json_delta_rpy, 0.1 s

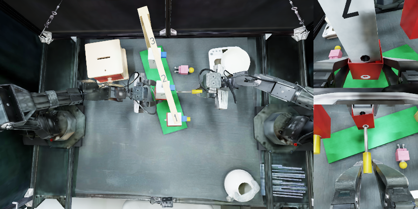R 135 -118 145, -1 71 -71, 100 0 -2, 15. L 134 28 105, 5 -90 -44, -99 2 -15, 49. Camera 3 2 851, 11 5 -99, 1 -100 -5

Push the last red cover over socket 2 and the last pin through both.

{"right": {"grip": 0.00}, "left": {"position": {"x": -0.4, "y": -0.3, "z": 1.4}, "rotation": {"roll": 0.5, "pitch": 1.0, "yaw": 0.0}, "grip": 0.59}}
